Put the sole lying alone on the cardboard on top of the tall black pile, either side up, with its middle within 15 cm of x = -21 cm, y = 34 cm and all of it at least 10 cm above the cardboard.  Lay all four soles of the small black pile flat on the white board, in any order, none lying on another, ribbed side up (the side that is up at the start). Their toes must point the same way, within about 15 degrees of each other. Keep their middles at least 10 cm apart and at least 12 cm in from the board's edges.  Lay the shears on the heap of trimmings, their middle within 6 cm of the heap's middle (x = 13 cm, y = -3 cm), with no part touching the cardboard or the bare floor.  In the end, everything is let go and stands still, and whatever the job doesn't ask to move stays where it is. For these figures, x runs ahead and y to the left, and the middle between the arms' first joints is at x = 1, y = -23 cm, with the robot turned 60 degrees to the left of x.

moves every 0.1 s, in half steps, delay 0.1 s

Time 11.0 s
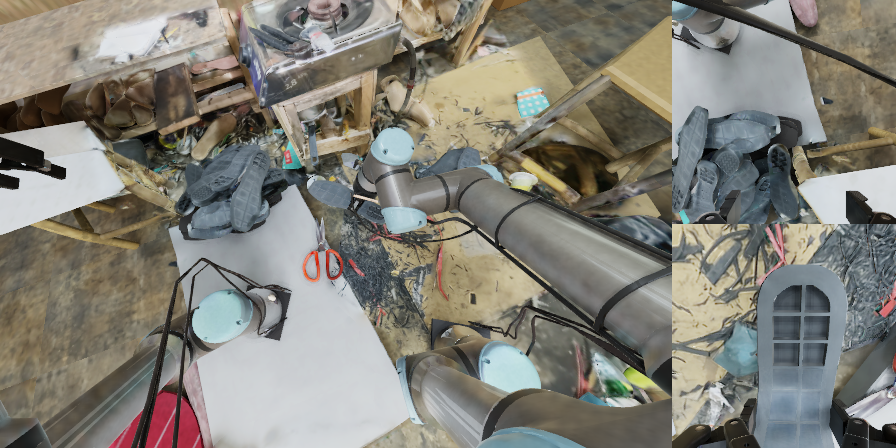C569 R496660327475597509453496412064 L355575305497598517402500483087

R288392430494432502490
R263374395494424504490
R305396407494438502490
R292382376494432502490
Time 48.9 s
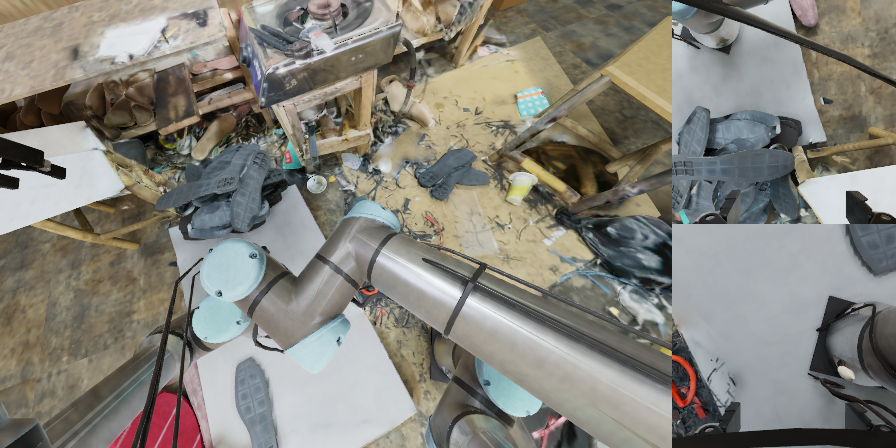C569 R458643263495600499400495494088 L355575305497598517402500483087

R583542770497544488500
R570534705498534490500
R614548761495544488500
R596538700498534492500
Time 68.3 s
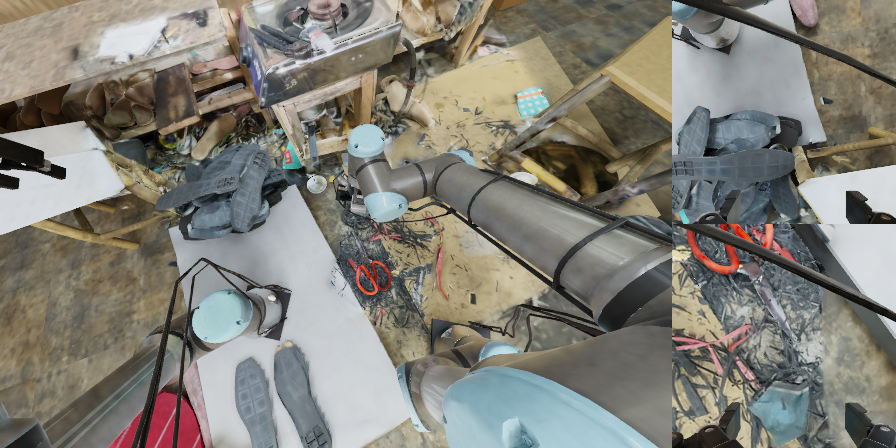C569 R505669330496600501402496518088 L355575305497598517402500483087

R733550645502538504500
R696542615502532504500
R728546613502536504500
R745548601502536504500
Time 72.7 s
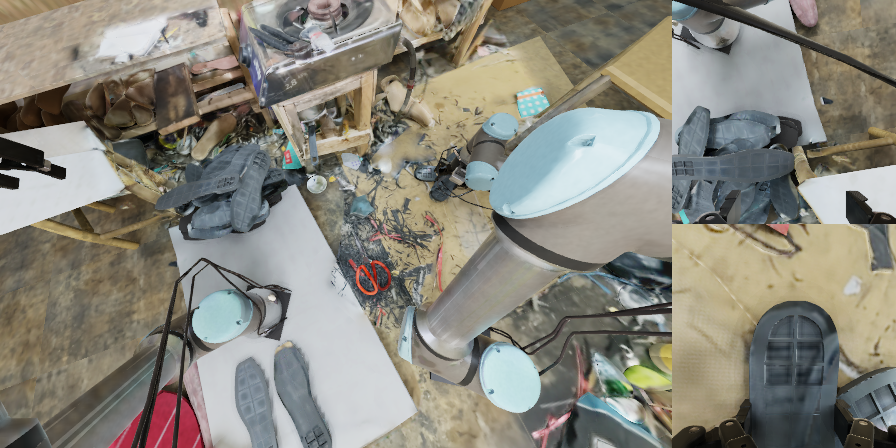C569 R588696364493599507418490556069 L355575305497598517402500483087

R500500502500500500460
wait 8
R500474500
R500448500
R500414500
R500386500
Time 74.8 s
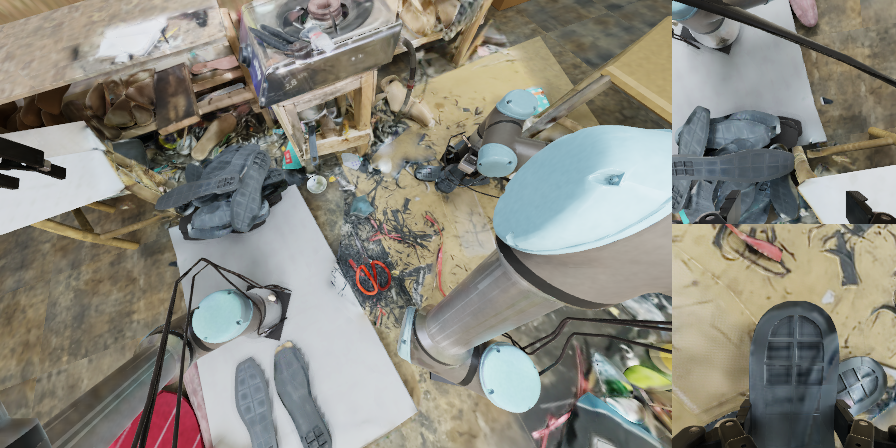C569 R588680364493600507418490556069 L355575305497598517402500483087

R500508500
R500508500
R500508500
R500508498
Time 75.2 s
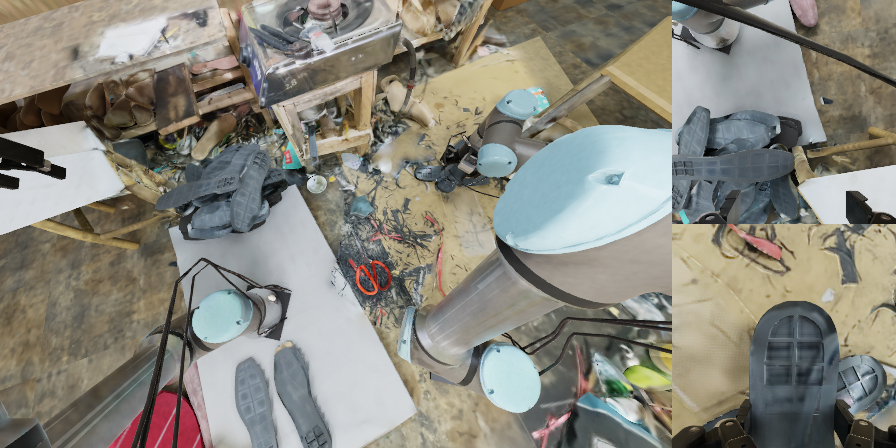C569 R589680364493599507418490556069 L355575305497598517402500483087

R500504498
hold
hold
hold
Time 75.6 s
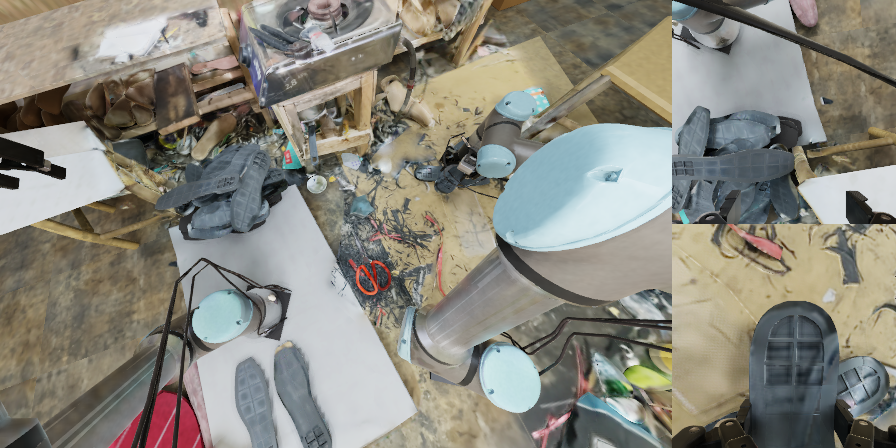C569 R588681364493599507418490556069 L355575305497598517402500483087

hold
R490496498
R464494496500496498490
R421488490500492498490
R369482478500486498490
R318476463500478498490
R269470439498472498490
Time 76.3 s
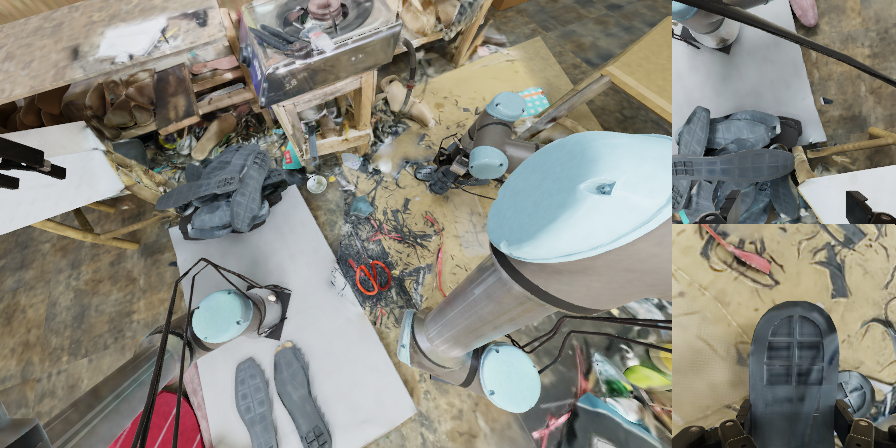C569 R580680362493600506416491554069 L355575305497598517402500483087

R227466411498466498490
R280472420498472498490
R263470393498470498490
R247470360498466498490
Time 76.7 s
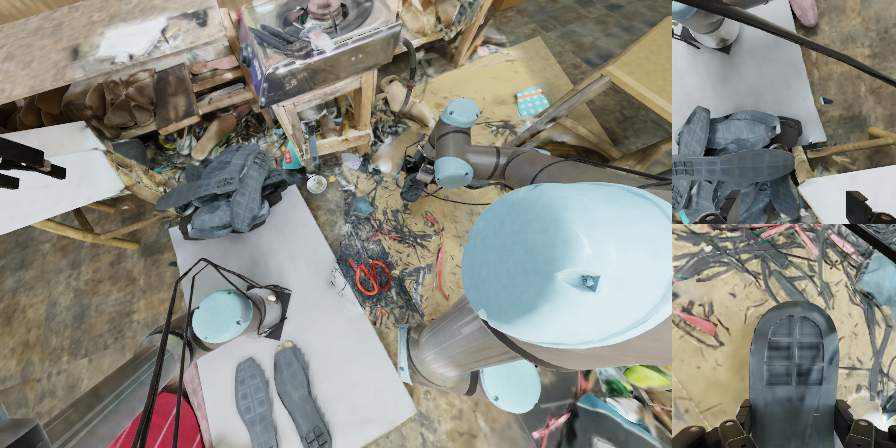C569 R551677354493600504410492543069 L355575305497598517402500483087

R296476381498472498490
R274474342498466498490
R338480377498474498490
R314478335498468498490
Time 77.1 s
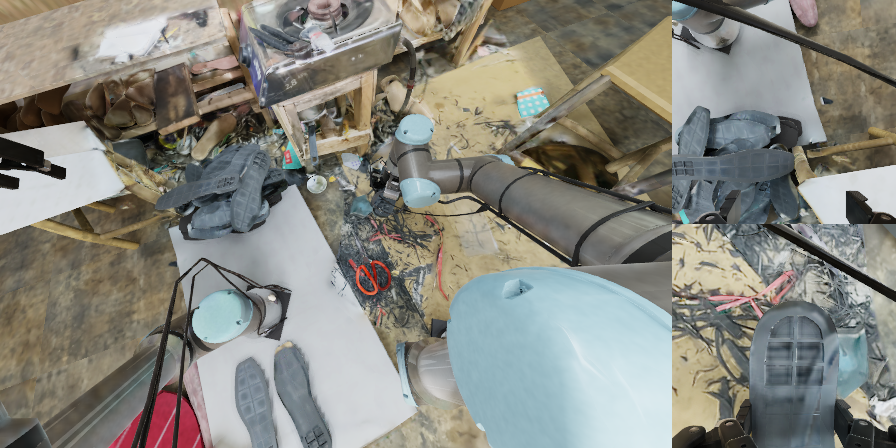C569 R524674339493600502405493532069 L355575305497598517402500483087

R300476287500462496490
R337480319500468498490
R331480276500464496490
R384484329500472498490
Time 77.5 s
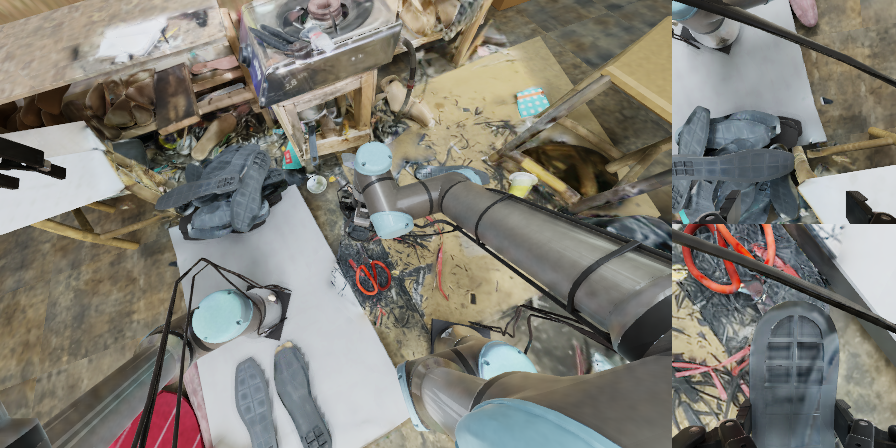C569 R502672317494600501402494518069 L355575305497598517402500483087

R380484285500468496490
R386486247500462496490
R412488290500468498490
R420490255500464498490
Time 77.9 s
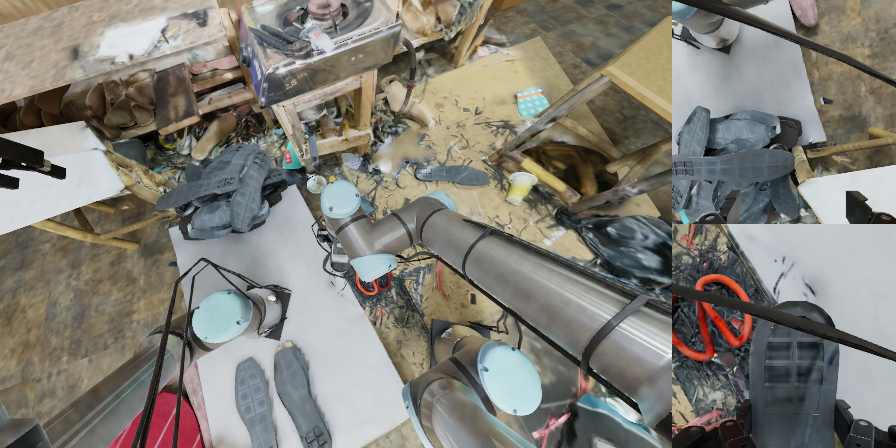C569 R487670292495600499400495505069 L355575305497598517402500483087

R440492239500462496490
R458494290500468498490
R475494273502466496490
R495496268502464498490
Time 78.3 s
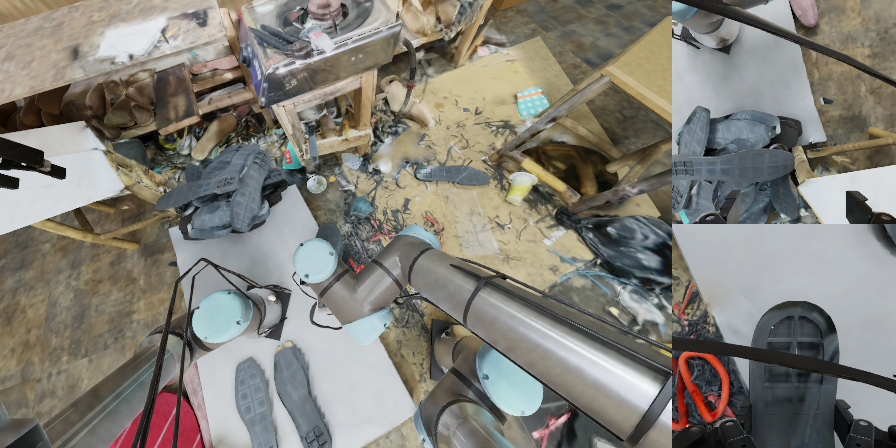C569 R478669263497600498401496490069 L355575305497598517402500483087

R511498259502462498490
R527500262502462498490
R540502284502466498490
R545504316502470498490
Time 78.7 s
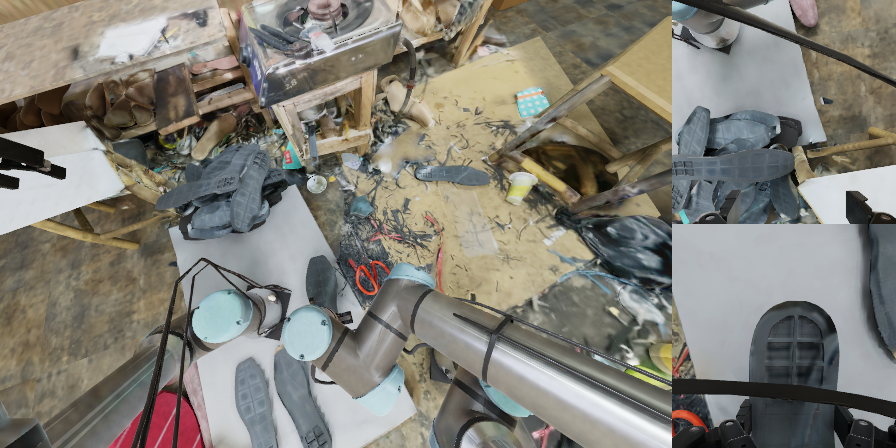C569 R478669235498600498403498475069 L355575305497598517402500483087

R543504356502476498490
R535504396502482498490
R523502435502488500490
R514500463502494500490
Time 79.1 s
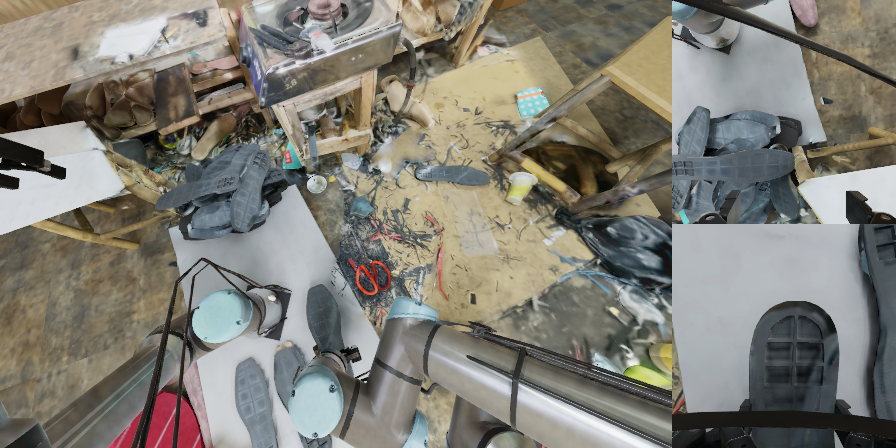C569 R483669216499600499407499464069 L355575305497598517402500483087

R507500482
R504500492
hold
hold
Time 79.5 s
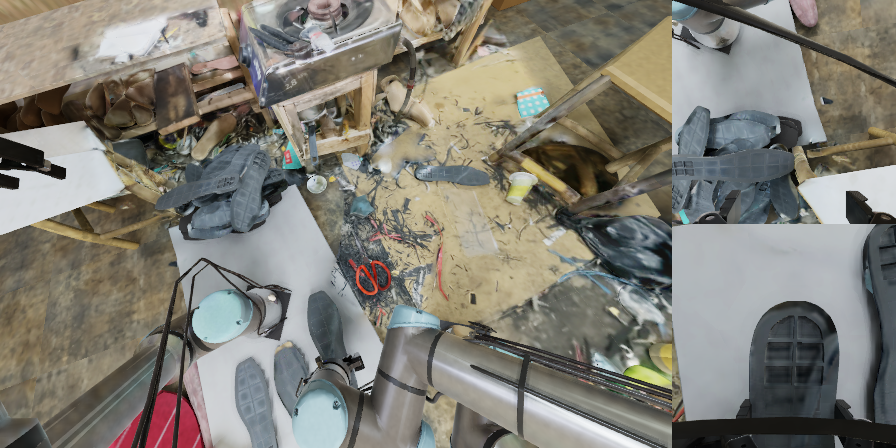C569 R485670213499600499407499463069 L355575305497598517402500483087

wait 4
R503516476500494500490
R516552421500482498490
R536588370500472496490
R547596358500470496490
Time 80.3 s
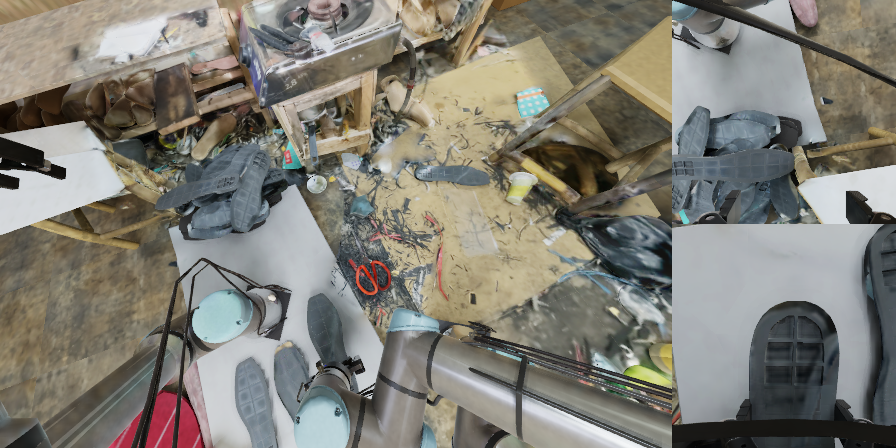C569 R485671209499600500408499460069 L355575305497598517402500483087

R541578386500476496490
R532552424500484498490
R520528459500490498490
R511514481
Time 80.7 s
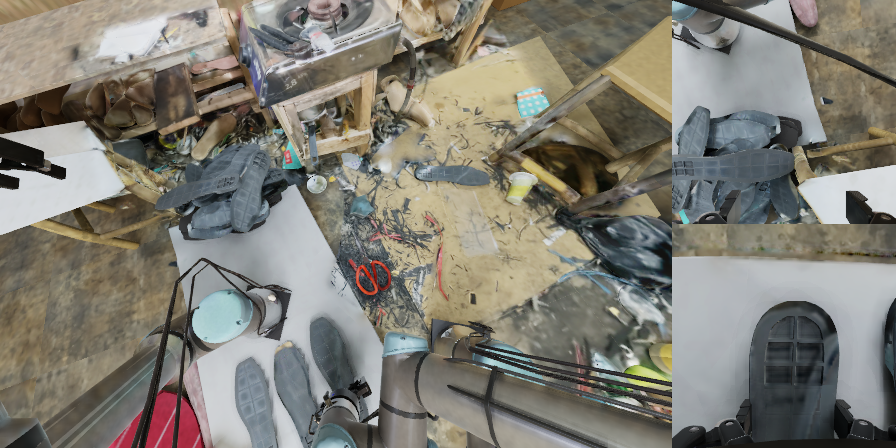C569 R490681195500600500413500451069 L355575305497598517402500483087

R506508492
R502504496
hold
hold
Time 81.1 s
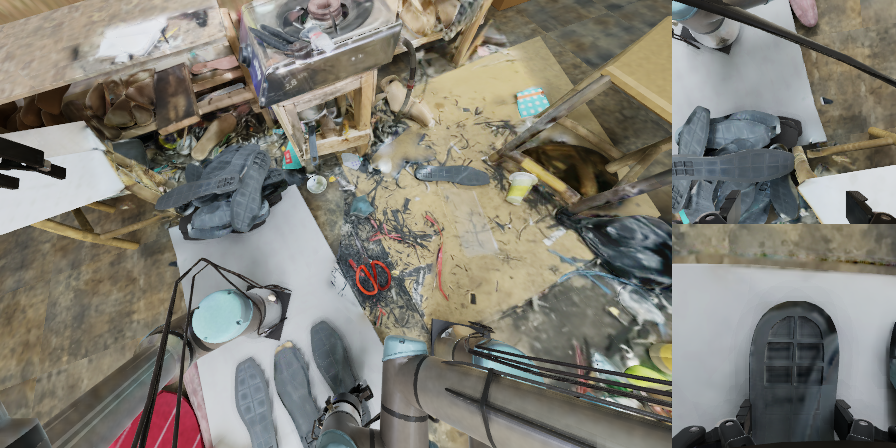C569 R491682193501600500414500449069 L355575305497598517402500483087

hold
hold
R498498502500500500519
R498498502500502500519
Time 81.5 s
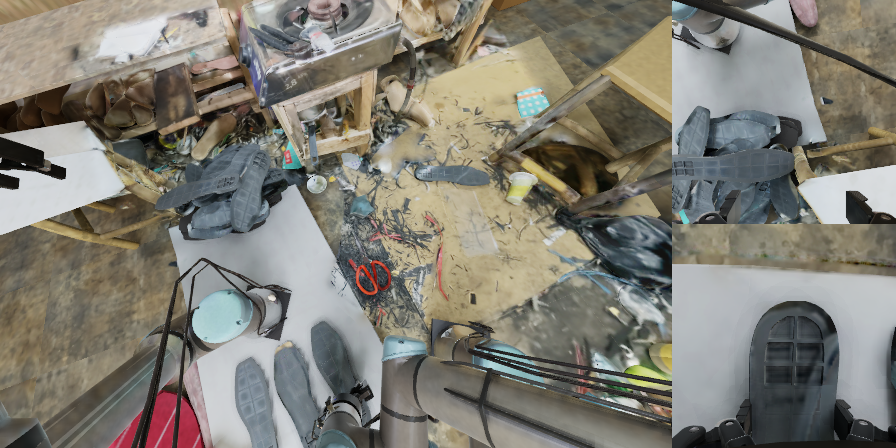C569 R491683193501600500414501449069 L355575305497598517402500483087

R498486502500502500519
R500476502500502500519
R500448500500500500515
R500424500
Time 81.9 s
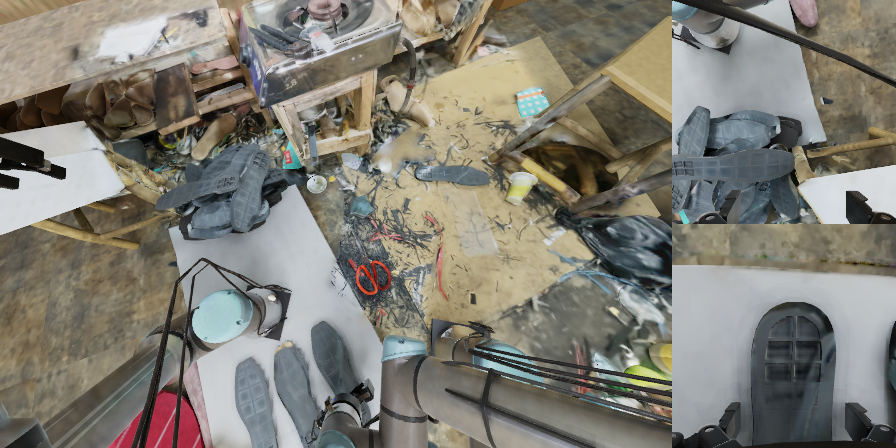C569 R491681193501600500414501449088 L355575305497598517402500483087

R500414500
R500410500
R500432500
R502454500
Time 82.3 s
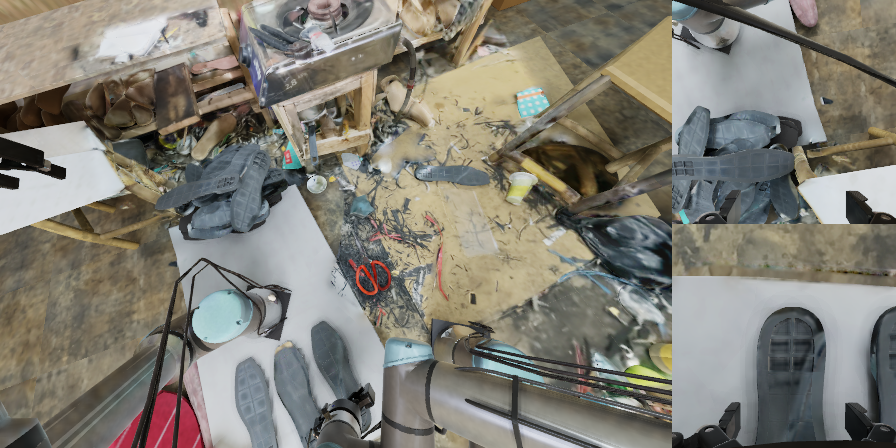C569 R491672193501600500414501449088 L355575305497598517402500483087

R502474500
R500486500
R500494500
hold
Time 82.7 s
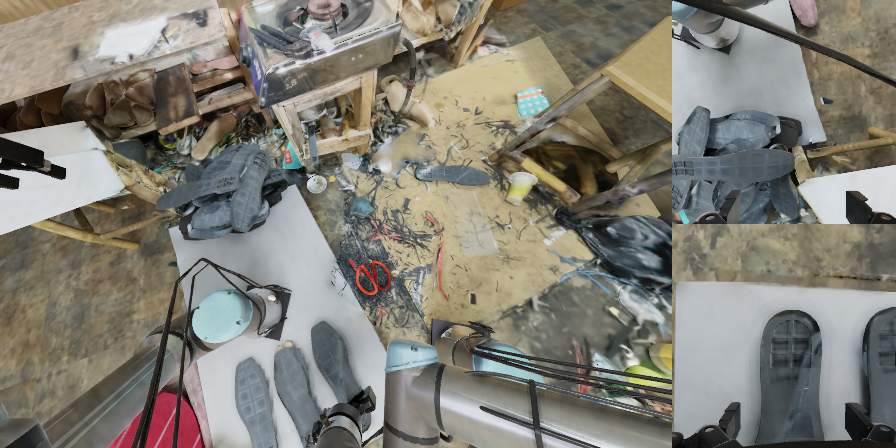C569 R491668193501600500414501449088 L355575305497598517402500483087

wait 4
R496500504500502500500
R485498519500508500500
R470498543500518500500
R449496574502530500500
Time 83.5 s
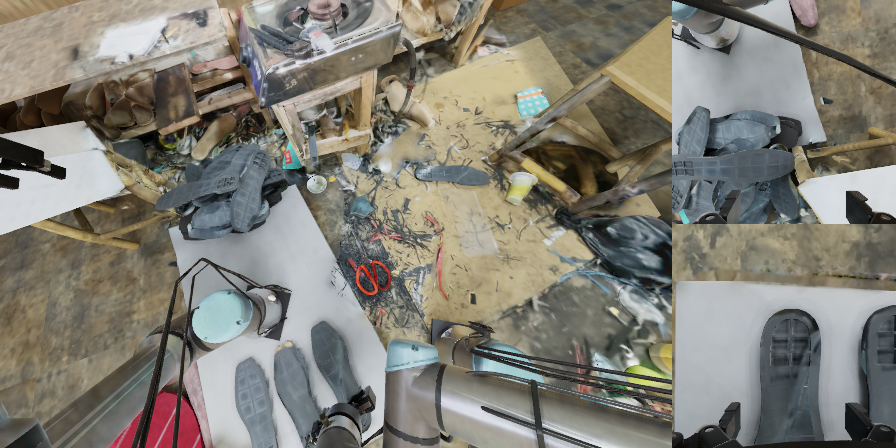C569 R490667194501600500413501450088 L355575305497598517402500483087

R431494611502542500500
R419494650502554500500
R411494690500564500500
R413496730500574500500
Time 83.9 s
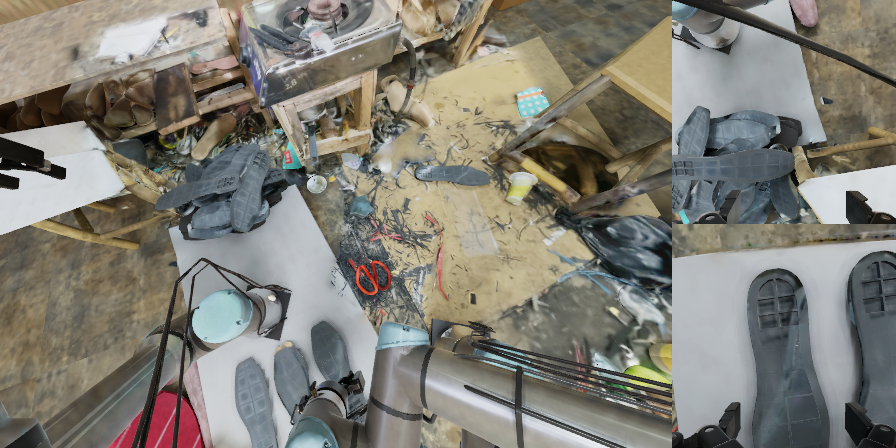C569 R483666206501600500407501464088 L355575305497598517402500483087

R435498689500560500500
R444500719500566500500
R462504754500574498500
R474504709500560498500
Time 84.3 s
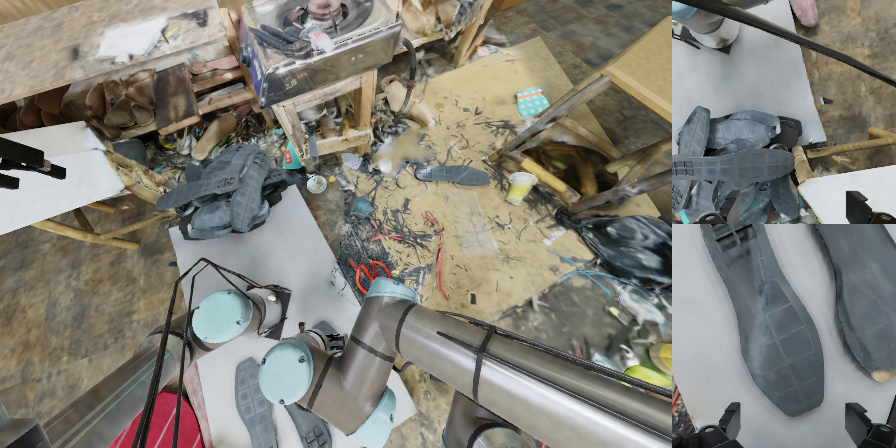C569 R473666231501600500400501491088 L355575305497598517402500483087

R492508753500570498500
R520514789500578498500
R523512737500564500500
R555518778500574500500
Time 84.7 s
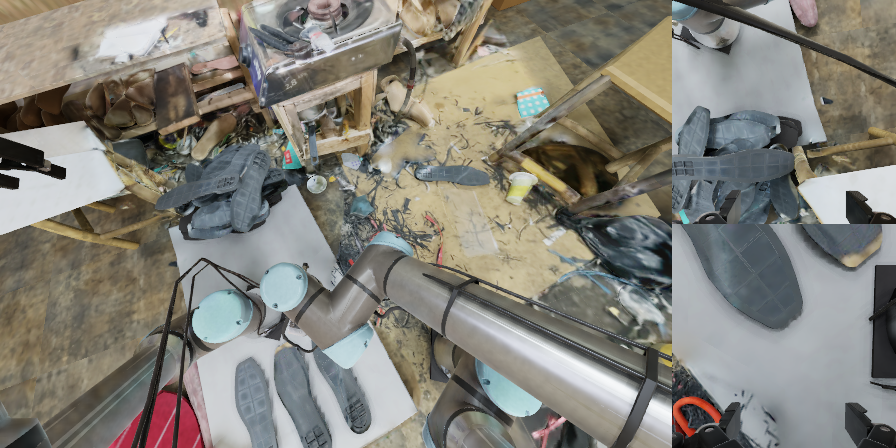C569 R471667261501600500402501520088 L355575305497598517402500483087

R550516706500556500500
R584522748500568498500
R569518687500552498500
R611524733500566498500
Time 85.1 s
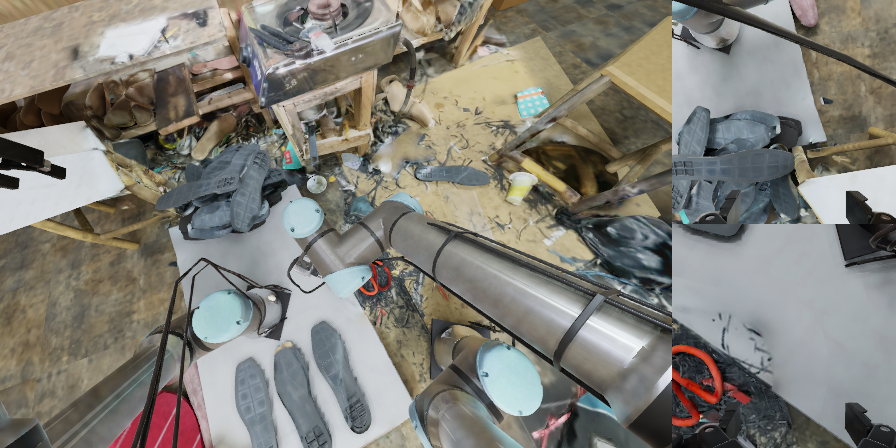C569 R477668290501600499411502546088 L355575305497598517402500483087

R592520678500550500500
R639528722500564500500
R612524667500548500500
R662532705498562500500
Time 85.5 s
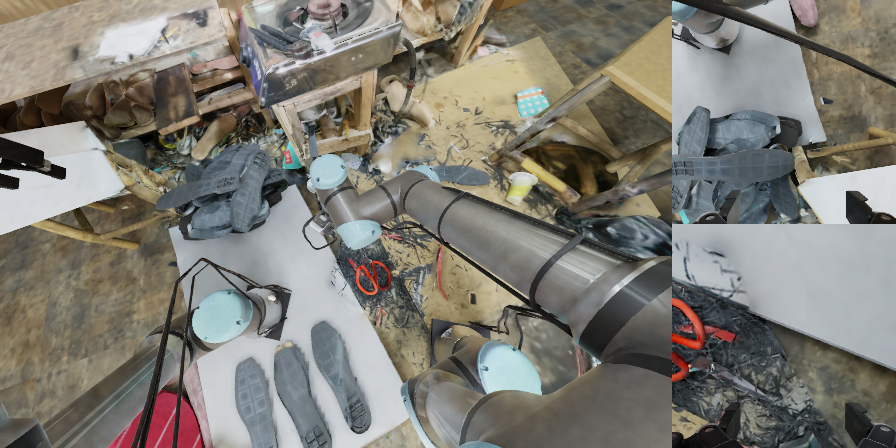C569 R490671315502600499425502566088 L355575305497598517402500483087

R629526654498548500500
R683534684498560500500
R645528637500546500500
R696536659500558498500
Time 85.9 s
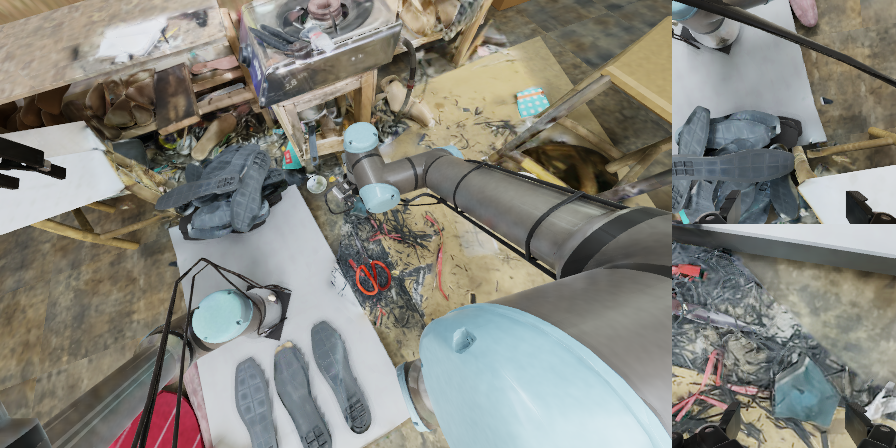C569 R507674336501600498442502581088 L355575305497598517402500483087

R740544667500566498500
R703536635500556498500
R737542633498562500500
R752546620498562500500
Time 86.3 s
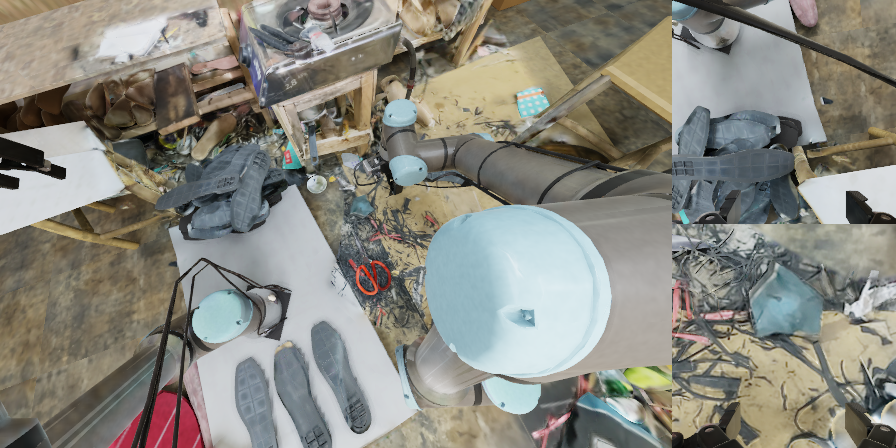C569 R531678355502600498463502593088 L355575305497598517402500483087

R702538589498548500500
R714540580500550500500
R711540564500548500500
R707538554500546500500
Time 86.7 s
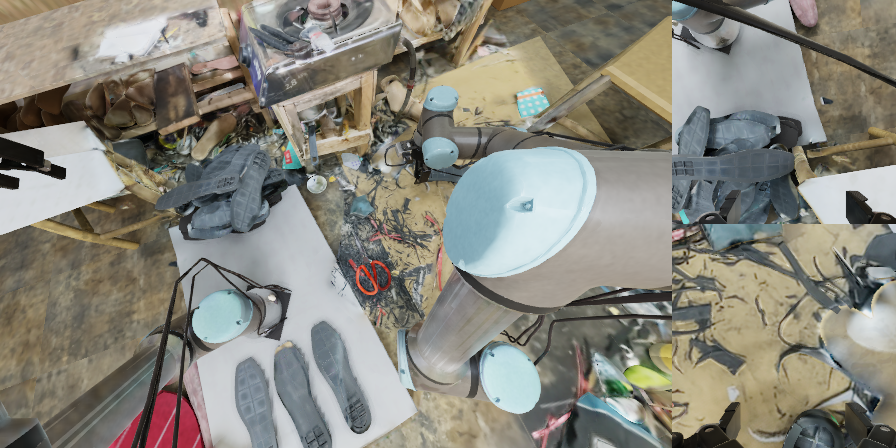C569 R558683368501600497485503599088 L355575305497598517402500483087

R686536541500542500500
R644528529500532500500
R595520518498520500500
R555512509498512500500
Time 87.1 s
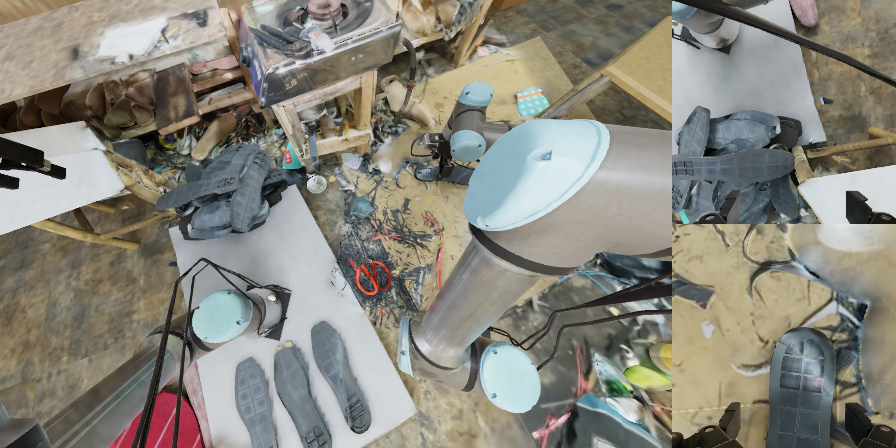C569 R580687373501600498502502600088 L355575305497598517402500483087

R528508505498506500500
R514506501
R506504500
R504504498
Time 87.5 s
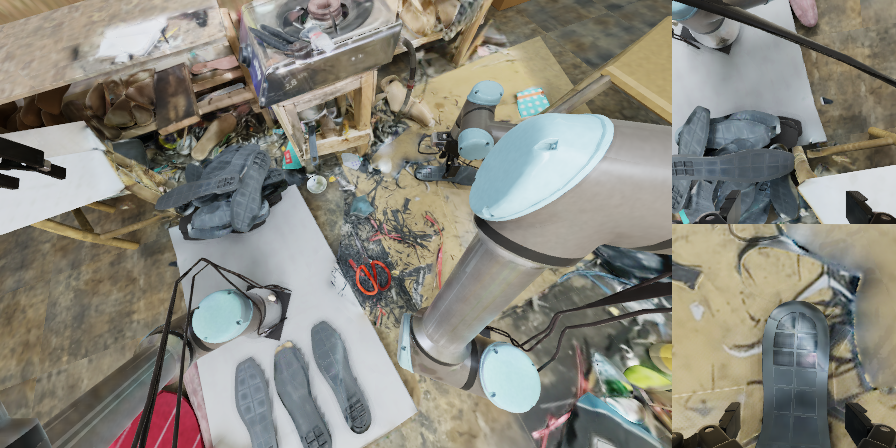C569 R585687374501600497506503600088 L355575305497598517402500483087

R502504498
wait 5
R496522504
R494564508
R492584510
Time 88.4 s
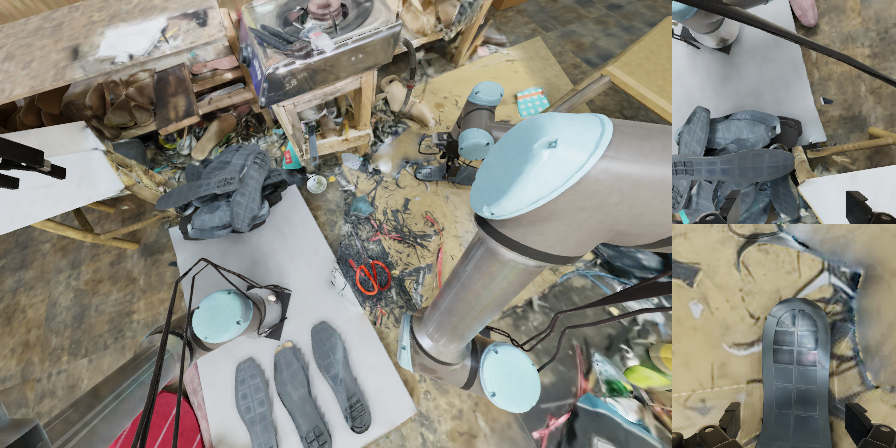C569 R586689374501600497506503600088 L355575305497598517402500483087

R492574508
R492554504
R494532502
R496516500
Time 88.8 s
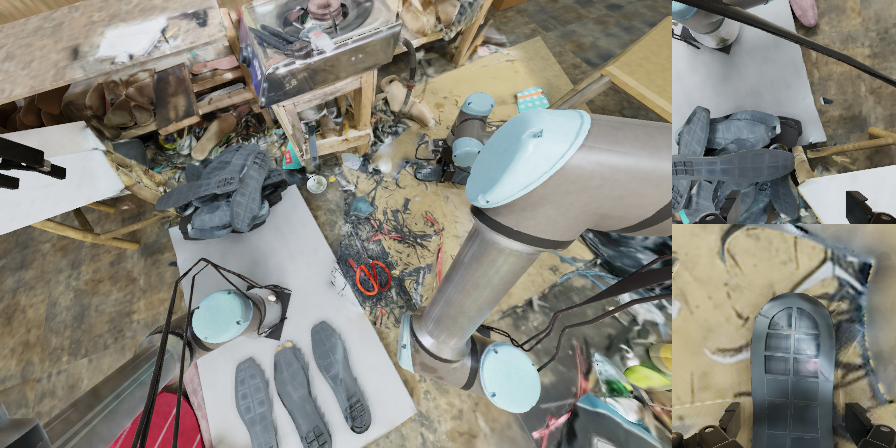C569 R585697375501600497506503600088 L355575305497598517402500483087

R496508500
R496504500
hold
hold
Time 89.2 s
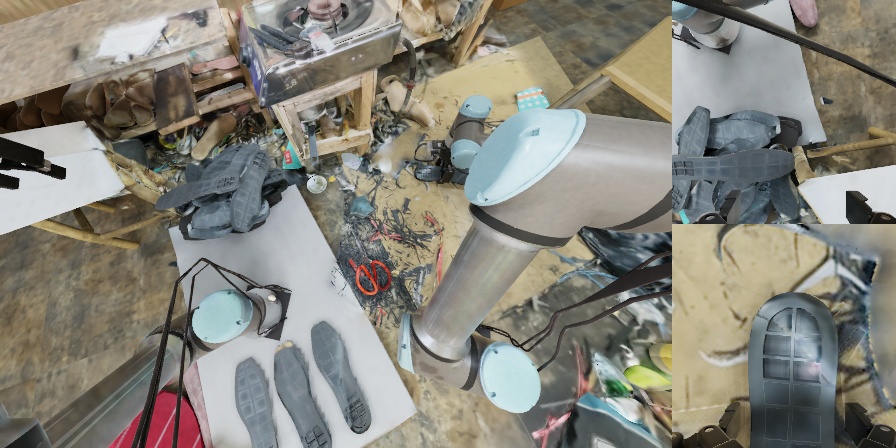C569 R585699375501600497506503600088 L355575305497598517402500483087

hold
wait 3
R502498500500500500460
R502498500500502500460
R502498500500500500460
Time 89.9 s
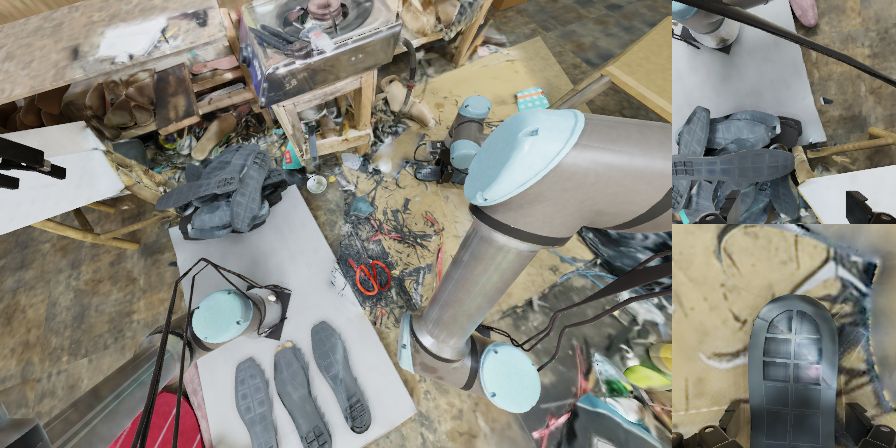C569 R584699375501600497506503600088 L355575305497598517402500483087

hold
R502498500502500500460
R502498502502500500460
R502498502502500500460
